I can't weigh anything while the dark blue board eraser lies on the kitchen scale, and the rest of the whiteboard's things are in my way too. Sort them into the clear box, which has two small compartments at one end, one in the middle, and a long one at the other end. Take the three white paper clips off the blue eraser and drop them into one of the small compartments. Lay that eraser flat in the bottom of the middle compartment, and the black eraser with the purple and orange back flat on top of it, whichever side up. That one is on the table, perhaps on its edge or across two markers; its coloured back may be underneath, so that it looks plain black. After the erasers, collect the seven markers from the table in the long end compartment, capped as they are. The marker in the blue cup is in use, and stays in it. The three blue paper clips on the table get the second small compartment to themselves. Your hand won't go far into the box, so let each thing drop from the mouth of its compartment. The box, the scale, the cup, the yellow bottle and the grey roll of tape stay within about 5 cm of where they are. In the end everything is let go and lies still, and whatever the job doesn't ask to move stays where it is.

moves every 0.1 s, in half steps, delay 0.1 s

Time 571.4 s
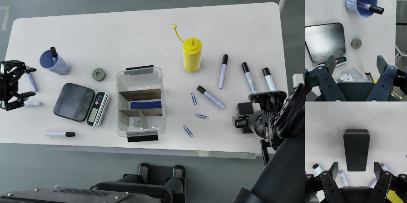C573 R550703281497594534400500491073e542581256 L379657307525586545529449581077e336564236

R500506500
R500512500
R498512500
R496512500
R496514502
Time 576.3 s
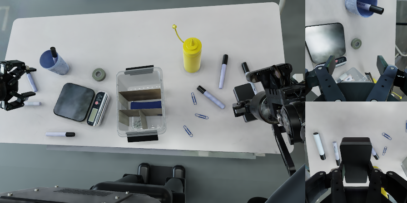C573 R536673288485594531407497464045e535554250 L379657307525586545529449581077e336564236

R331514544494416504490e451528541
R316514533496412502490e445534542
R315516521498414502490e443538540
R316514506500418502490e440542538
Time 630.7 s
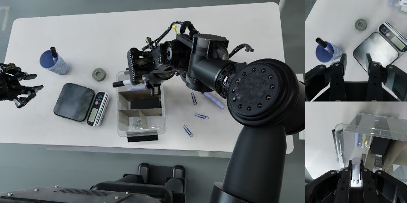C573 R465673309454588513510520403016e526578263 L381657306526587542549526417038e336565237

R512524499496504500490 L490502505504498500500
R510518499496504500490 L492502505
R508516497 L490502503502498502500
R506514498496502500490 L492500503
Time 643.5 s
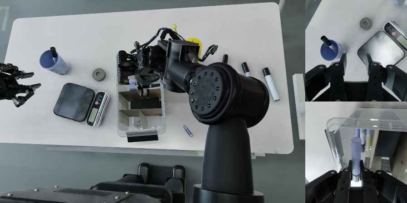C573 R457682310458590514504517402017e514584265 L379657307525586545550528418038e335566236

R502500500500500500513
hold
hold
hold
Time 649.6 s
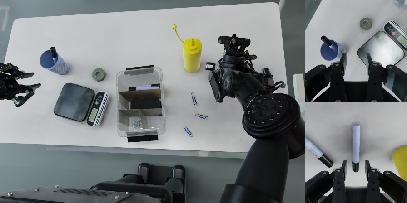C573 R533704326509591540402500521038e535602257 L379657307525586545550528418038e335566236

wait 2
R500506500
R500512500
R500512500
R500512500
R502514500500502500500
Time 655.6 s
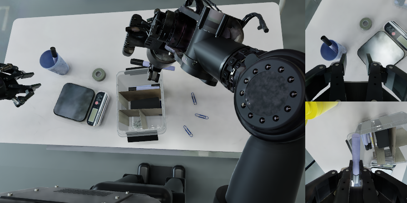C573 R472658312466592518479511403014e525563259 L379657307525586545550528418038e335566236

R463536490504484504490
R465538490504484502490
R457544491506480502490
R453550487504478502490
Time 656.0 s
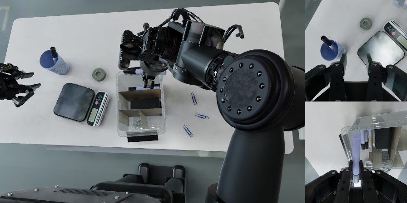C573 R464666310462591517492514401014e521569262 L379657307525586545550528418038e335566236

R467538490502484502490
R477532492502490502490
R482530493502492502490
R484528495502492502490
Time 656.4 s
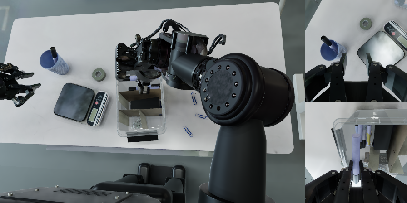C573 R459673309460590515500516401014e517574264 L379657307525586545550528418038e335566236

R486522497502494500490
R488518497
R490514497500496500490
R494510498
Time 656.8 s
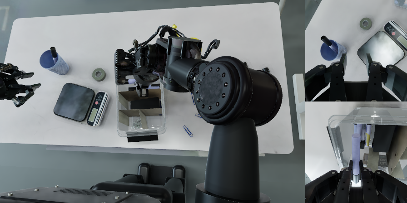C573 R457677308459590514503517401014e515578265 L379657307525586545550528418038e335566236

R494512498
R494514498
R496514498
R498508500e506512500
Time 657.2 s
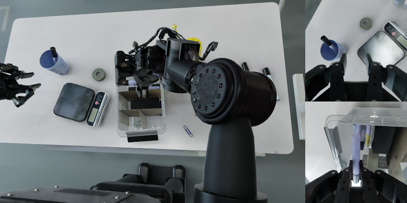C573 R457679308459590514503517401014e515579265 L379657307525586545550528418038e335566236

R496502500e508508499
R496498500
hold
hold
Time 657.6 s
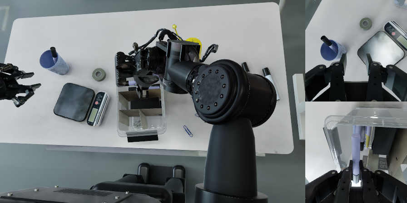C573 R457680308459590514504517401014e515581265 L379657307525586545550528418038e335566236

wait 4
R500500500500498502515
R500500500500498502515
R500500500500500500512
hold
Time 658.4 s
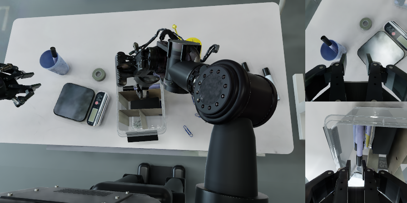C573 R457679308459590514504517402027e516581265 L379657307525586545550528418038e335566236

hold
hold
hold
hold
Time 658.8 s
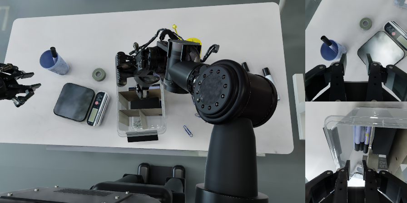C573 R457679308459590514504517402027e516580265 L379657307525586545550528418038e335566236

hold
R502492500
R504484500
R526474500500508500500
R546470499498516498500
R566480504496522498512
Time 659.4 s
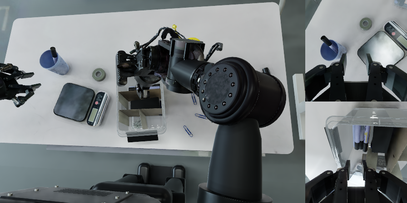C573 R461675307460590515500516401027e519577264 L379657307525586545550528418038e335566236

R575490505496526498513
R572498503496524496509
R572500501494524498500
R576500503494526498500
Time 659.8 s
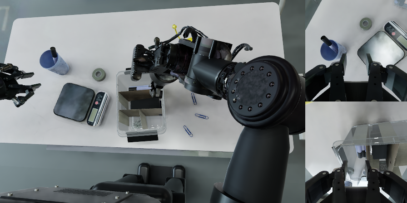C573 R474674308463591518484513402038e528574261 L379657307525586545550528418038e335566236

R578502503496526498500
R576504499496526498500
R580504497494528498500
R578504499496526498500
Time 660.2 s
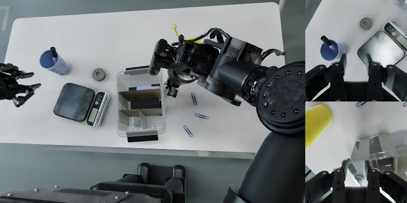C573 R488674308467592522466510407038e536572258 L379657307525586545550528418038e335566236

R576502499496526500500
R578504497496528500500
R578504499496526498500
R578504497496526498500
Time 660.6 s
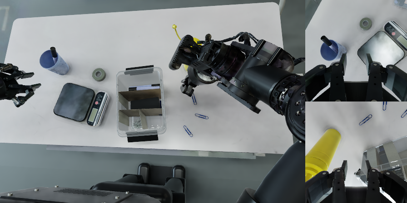C573 R502674308471592525450508414038e543571253 L379657307525586545550528418038e335566236

R580504499496528500500
R578504499496526500500
R578510499498528500500
R578516497498528502500
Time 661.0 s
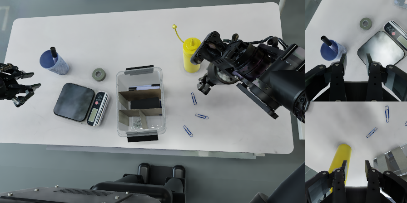C573 R516674309475592529435506424038e549572249 L379657307525586545550528418038e335566236

R574518495498526500500
R568528497498526502500
R566540498498528502500
R564544496498526500500
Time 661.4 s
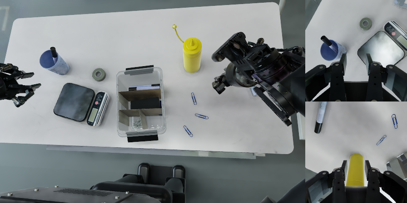C573 R530679309480592532422505438038e553575246 L379657307525586545550528418038e335566236

R560544496498526502500
R560548498498526504500
R560548496498526502500
R556550494500526502500
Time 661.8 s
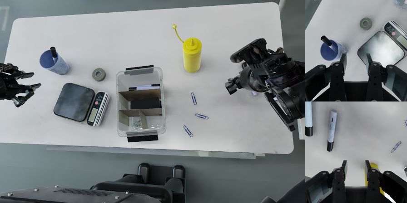C573 R541688309484592535412503453038e554582245 L379657307525586545550528418038e335566236

R554550496500526502500
R554548492498522502500
R534530496500514502500
R526526496500512502500
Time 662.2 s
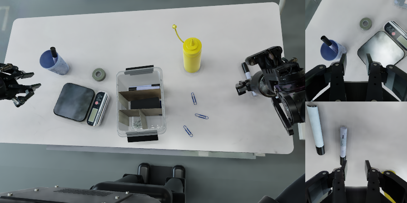C573 R550695309488592538406502466038e555588245 L379657307525586545550528418038e335566236

R524526498500512502500
R524526496500510502500
R518522495500508502500
R514518497500506502500
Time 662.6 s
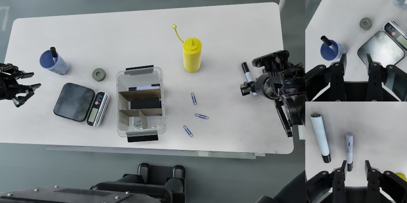C573 R555700309490591540404501473038e554592245 L379657307525586545550528418038e335566236

R512516497500506502500
R508512497
R508512495
R506512498498504500500
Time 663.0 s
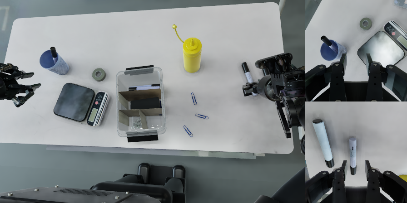C573 R557702309490591540403500476038e554595245 L379657307525586545550528418038e335566236

R508514497
R506512498
R504508498
hold
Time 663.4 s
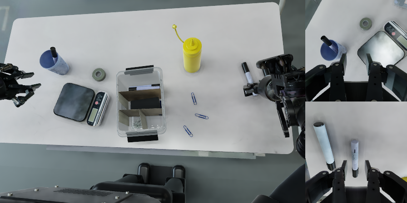C573 R558704309491591540403500477038e553597245 L379657307525586545550528418038e335566236

hold
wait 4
R500506498
R500512498
R500512500
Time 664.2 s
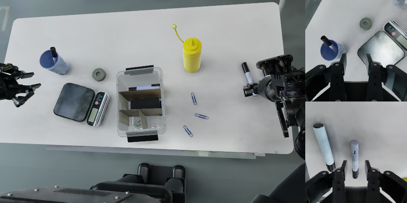C573 R558705309491591539403500478038e553598245 L379657307525586545550528418038e335566236

R500512500
R500512500
R498516500
R498516500
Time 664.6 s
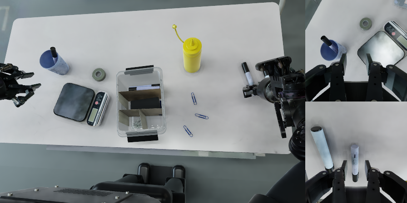C573 R558707309491591539403500478038e552601245 L379657307525586545550528418038e335566236

R500516500
R500512500
R500512500
R498514500
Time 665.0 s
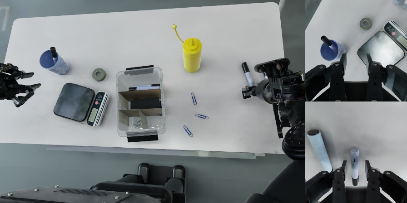C573 R558710309491591539403500478038e550603246 L379657307525586545550528418038e335566236

R500514500
R500508500
hold
R500498502502500500461
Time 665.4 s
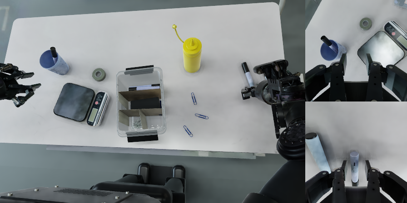C573 R558712308491592539403500478038e550605246 L379657307525586545550528418038e335566236

R498498502502500500461
R502500500500502500473
R502498500500502500486
R502498500500500500486
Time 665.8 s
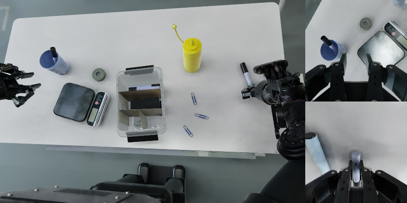C573 R558712308491591540402500478015e550605246 L379657307525586545550528418038e335566236

R500500500500500500486
hold
hold
hold
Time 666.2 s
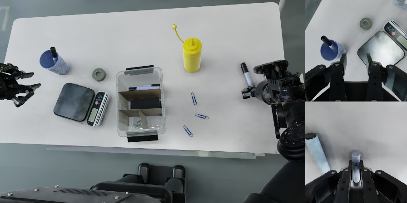C573 R558712308491591540402500478015e550604246 L379657307525586545550528418038e335566236

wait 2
R498488500
R498478500
R490448503502492498490
R480426501502484496490
R464402506502476498490
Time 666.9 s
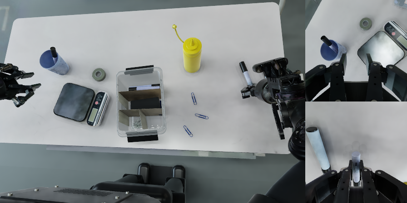C573 R555703308489591539404501472015e553596245 L379657307525586545550528418038e335566236

R458392505502470496490
R452388507504468496490
R450388507506468496490
R448388506506468496490
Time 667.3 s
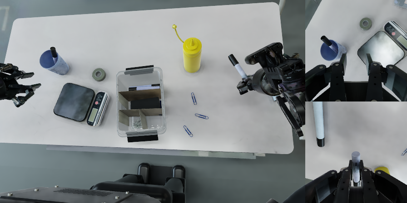C573 R545683309484591537413504451015e556579242 L379657307525586545550528418038e335566236

R448388506506468496490
R448388506506468496490
R450388505506468496490
R446394506506468496490
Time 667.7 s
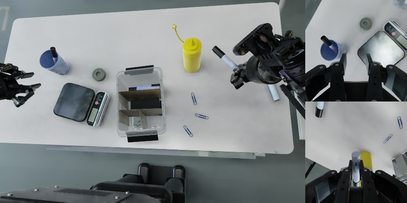C573 R534661309478591535427509433015e557566238 L379657307525586545550528418038e335566236

R442400506508470495490
R434434506508472497490
R430462507506476498490
R432480501504478498490
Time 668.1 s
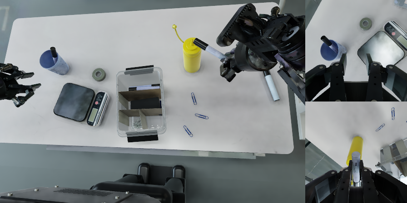C573 R522647310474590535441514420015e554559237 L379657307525586545550528418038e335566236

R430486501504478498490
R426496503506478498490
R422500503506478498490
R448500500502486498490
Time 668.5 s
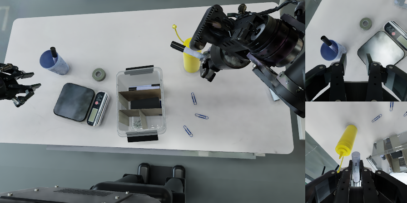C573 R508646311470589534454518413015e550557241 L379657307525586545550528418038e335566236

R450508501502484498490
R438516504504480498490
R428522501506478498490
R436536500506480498490
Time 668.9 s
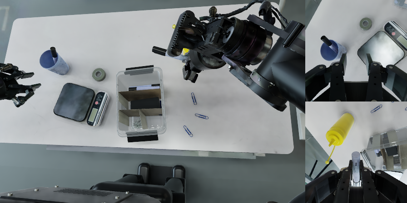C573 R496648312467588533465522409015e545558246 L379657307525586545550528418038e335566236

R440548498504478498490e462516537
R444554498504478498490e461522539
R466536498502488498490
R468540496502488498490
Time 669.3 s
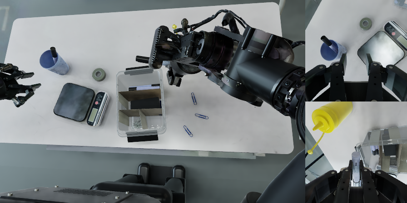C573 R485656312464588532478525406015e538562253 L379657307525586545550528418038e335566236

R458548503506484498490
R448558498506480498490
R464540496502486500490
R464540496502486500490
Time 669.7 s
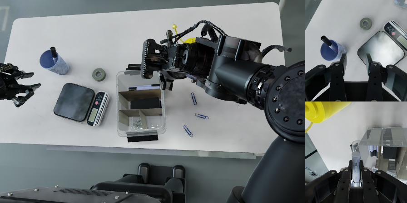C573 R477664312462587531488529405015e533567258 L379657307525586545550528418038e335566236

R460546501506484500490
R456550497504484500490
R468540498502488498490
R476534498502492498490
